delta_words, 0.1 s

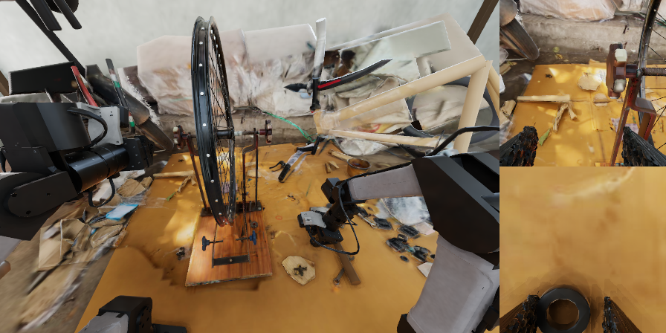R 213 536 364, -36 93 4, 3 -3 100, 43. L -281 156 372, -7 19 98, 100 0 7, 57. Camera 556, -2 52 85, 100 4 0

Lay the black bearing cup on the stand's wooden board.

R right 1 up 5 tipaway 0 close 10 L right 0 tipaway 0 close 1
